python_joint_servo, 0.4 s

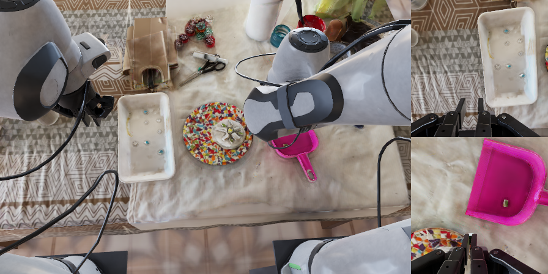R joints 12 -4 2 -160 3 157 74, 372 -208 79, 1 1 -100, -89 -45 -1, 6. L joints -14 -29 1 -159 1 130 -12, 346 221 206, 0 1 -100, -5 -100 -1, 21. Camera -3 -2 863, 41 -5 -91, -6 -100 2
right.servo_j([0.210, -0.073, 0.031, -2.797, 0.048, 2.735, 1.291])
right.gripper.move(0.006)
left.servo_j([-0.246, -0.501, 0.018, -2.771, 0.019, 2.265, -0.202])
left.gripper.move(0.021)

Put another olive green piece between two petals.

right.servo_j([0.275, -0.011, 0.113, -2.714, 0.030, 2.700, 1.441])
right.gripper.move(0.000)
